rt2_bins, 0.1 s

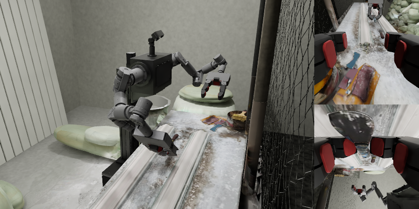R 413 -509 59, -2 70 -71, -100 -3 0, 3. L 489 157 208, 3 -94 -35, -100 -2 -4, 106. Base. Head 8 52. Camera 981 -1776 853, -41 84 -34, 90 44 0

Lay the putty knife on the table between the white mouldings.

0 129 128 123 128 128 128 255 128 128 128 128 128 128 0 128 128 128 128 128
